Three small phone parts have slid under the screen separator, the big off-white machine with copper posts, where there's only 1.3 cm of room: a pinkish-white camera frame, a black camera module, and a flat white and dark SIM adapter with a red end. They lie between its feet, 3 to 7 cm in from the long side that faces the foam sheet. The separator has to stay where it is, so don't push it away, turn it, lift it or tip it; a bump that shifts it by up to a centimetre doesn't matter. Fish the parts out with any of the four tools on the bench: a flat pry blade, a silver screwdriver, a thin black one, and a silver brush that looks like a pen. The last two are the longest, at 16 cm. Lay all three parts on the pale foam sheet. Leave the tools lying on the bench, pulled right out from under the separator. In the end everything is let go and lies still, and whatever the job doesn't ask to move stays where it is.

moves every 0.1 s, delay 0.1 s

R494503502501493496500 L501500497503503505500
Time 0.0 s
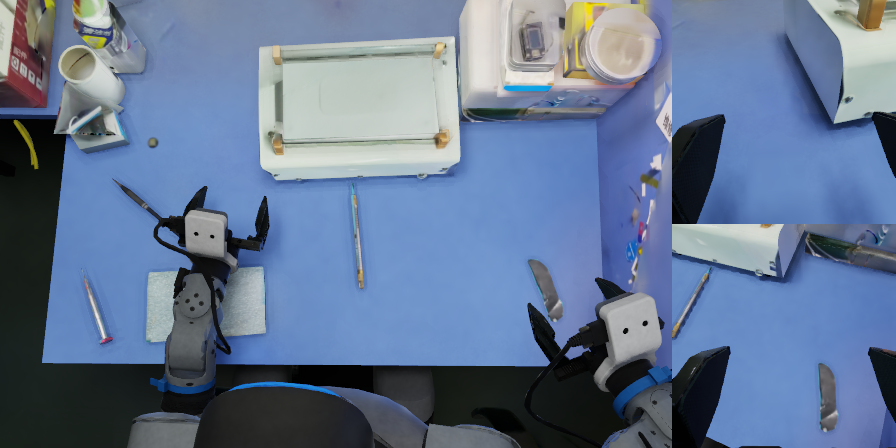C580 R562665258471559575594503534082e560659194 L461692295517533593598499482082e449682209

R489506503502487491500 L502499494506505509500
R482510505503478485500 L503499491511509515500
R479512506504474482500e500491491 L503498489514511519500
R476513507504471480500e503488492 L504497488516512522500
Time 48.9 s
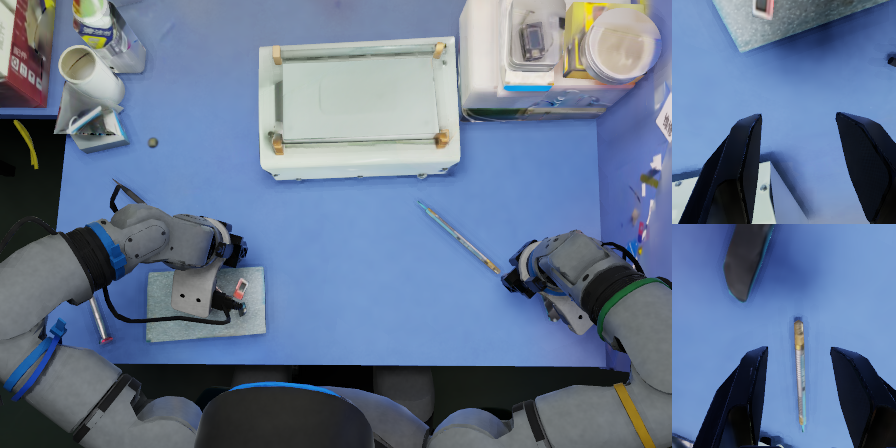C580 R558697267497600502427500432037e566617240 L459693275504599510404501527041e426623252

done
